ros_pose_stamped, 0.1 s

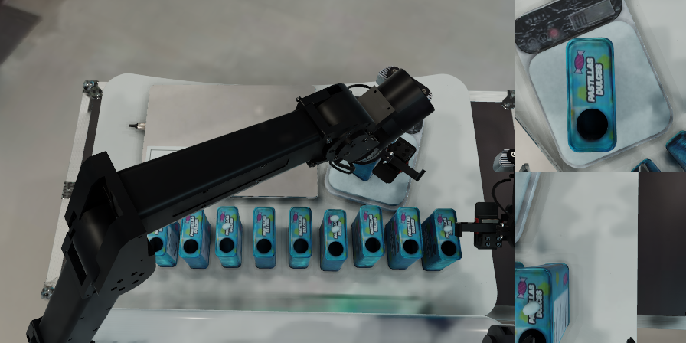R 197 -307 176, 41 0 -91, 0 -100 0, 44. L 309 -132 187, 37 -28 -89, -62 -79 -1, 51. Camera 0 1 872, 36 5 -93, 3 -100 -4
right_pose: {position: {x: 0.1975, y: -0.3072, z: 0.1764}, orientation: {x: -0.978, y: -0.001, z: -0.210, w: 0.000}}
right_gripper: {position: 0.0439}
left_pose: {position: {x: 0.3088, y: -0.1316, z: 0.1869}, orientation: {x: 0.918, y: -0.319, z: 0.225, w: 0.072}}
left_gripper: {position: 0.0507}

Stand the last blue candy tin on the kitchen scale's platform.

finished: true
